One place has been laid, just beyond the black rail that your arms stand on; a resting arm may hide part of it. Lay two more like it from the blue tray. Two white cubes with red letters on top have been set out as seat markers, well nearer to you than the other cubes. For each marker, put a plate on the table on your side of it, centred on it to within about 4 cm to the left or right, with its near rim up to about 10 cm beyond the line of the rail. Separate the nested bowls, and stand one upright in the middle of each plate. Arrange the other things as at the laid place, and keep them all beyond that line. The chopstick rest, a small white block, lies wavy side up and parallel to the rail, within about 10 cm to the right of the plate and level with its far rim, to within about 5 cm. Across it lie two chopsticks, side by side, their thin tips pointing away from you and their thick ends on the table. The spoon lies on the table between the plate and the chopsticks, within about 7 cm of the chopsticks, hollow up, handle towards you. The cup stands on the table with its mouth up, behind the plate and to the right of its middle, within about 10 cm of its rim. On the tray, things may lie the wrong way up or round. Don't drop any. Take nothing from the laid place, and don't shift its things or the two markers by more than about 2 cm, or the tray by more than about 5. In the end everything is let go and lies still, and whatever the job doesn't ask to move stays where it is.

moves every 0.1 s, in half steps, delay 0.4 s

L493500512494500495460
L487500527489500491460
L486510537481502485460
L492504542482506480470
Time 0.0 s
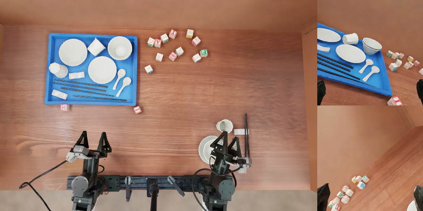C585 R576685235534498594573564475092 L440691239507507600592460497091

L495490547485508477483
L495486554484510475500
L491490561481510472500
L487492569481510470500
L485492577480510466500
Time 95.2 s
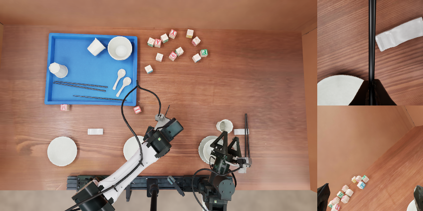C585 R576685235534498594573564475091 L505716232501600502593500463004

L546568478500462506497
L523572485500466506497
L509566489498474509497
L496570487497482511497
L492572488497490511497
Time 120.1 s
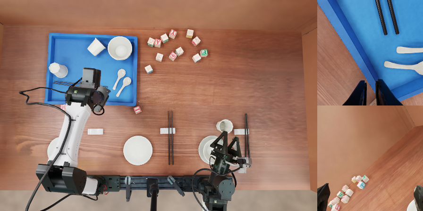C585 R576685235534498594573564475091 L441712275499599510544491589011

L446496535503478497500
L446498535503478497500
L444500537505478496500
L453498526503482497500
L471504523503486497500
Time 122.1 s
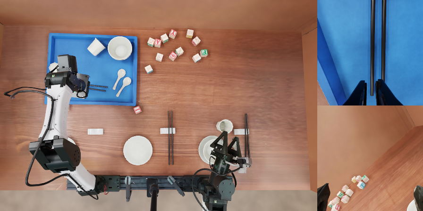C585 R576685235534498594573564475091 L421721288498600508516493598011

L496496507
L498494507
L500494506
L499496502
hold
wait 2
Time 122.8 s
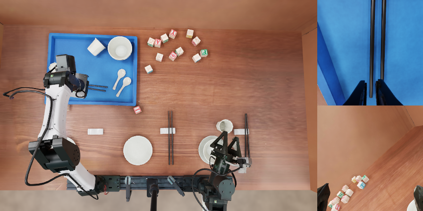C585 R576685235534498594573564475091 L420721288498600508515492599011

L499522498494500500507
L499542498491502498507
L501544496489502499500
L500542494491502498500
L501532498494502500500
L499528498
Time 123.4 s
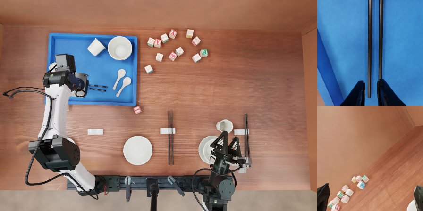C585 R576685235534498594573564475091 L420722289498600508515492599015

L501528498496502499500
L501524496
L500522494
L500522494496502499500
L501526489493502498500
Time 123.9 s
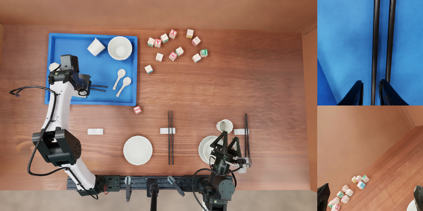C585 R576685235534498594573564475091 L420730289499600503515497599017

L503528489491502498500
L502522491494502500500
L502512493
L501508496
L503508495
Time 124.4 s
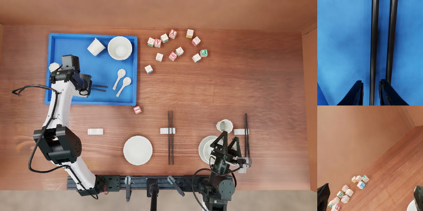C585 R576685235534498594573564475091 L419733289500600502514498599017

L503508495
L503508495
L503508495
L503508495
L503508495
L503508495
L503508495
L503508495
L501508496
L501508496
L501506496498500499483
L501502496498500499483
L500478500502500499500
L499456502504498501500
L498438501502498499500
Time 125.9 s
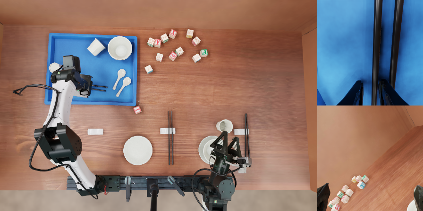C585 R576685235534498594573564475091 L419735288500600501515499599011

L499418502500498500496
L497424518509498502496
L495444524513498502496
L496458514511498501496
L496458514511498501496
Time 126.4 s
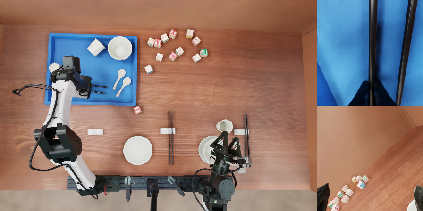C585 R576685235534498594573564475091 L420733286501600496515504599004

L498460513511500501496
L498460513509500502496
L498460513509500502496
L498464513509500502496
L498472507507498502496
L499476504506500500496
L499482502
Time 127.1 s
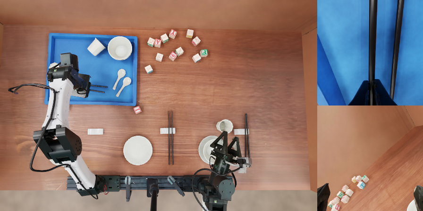C585 R576685235534498594573564475091 L420728287501600497515503599004

L501490502
hold
L499504498
L499504498
L499504498
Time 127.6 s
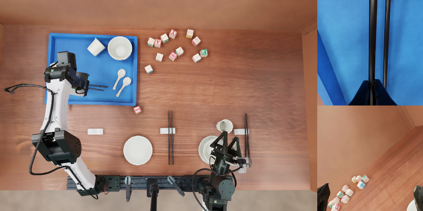C585 R576685235534498594573564475091 L419724289500600501515499599004

L501504498
L499504498
L499504498
L499504498
L499504498
hold
L510504470496512501496
L518504441492524500496
L517500445494522500496
L517494443498532501496
L520494434502540499496
L519496438498536501496
L521496437500540500496
